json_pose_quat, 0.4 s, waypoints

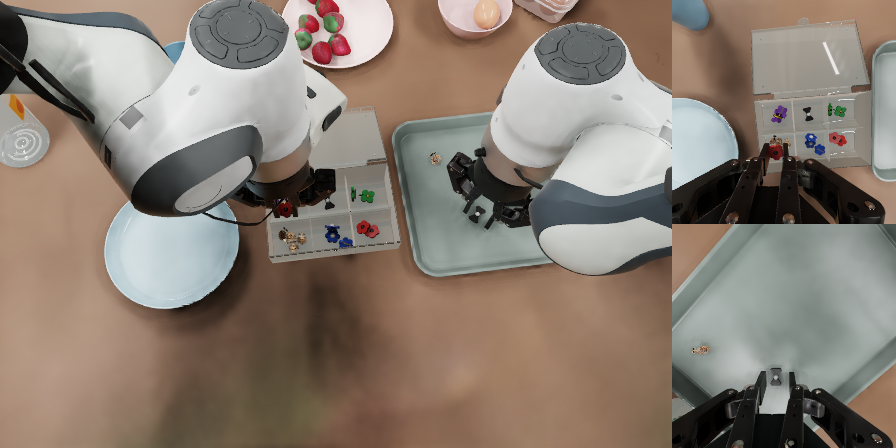R 383 -163 23, -1 0 -100, -70 -71 0, 32. L 401 109 85, 3 -1 -100, -9 -100 0, 20. Camera 110 74 750, 36 -4 -93, -13 -99 -1
{"right": {"position": [0.383, -0.163, 0.023], "rotation": [0.001, -0.925, 0.381, 0.004], "gripper": 0.032}, "left": {"position": [0.401, 0.109, 0.085], "rotation": [0.002, 0.999, -0.045, 0.018], "gripper": 0.020}}

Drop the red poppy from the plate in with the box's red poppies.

{"right": {"position": [0.385, -0.162, 0.019], "rotation": [0.000, -0.927, 0.375, 0.001], "gripper": 0.033}, "left": {"position": [0.379, 0.005, 0.073], "rotation": [0.000, 1.000, 0.016, -0.002], "gripper": 0.000}}
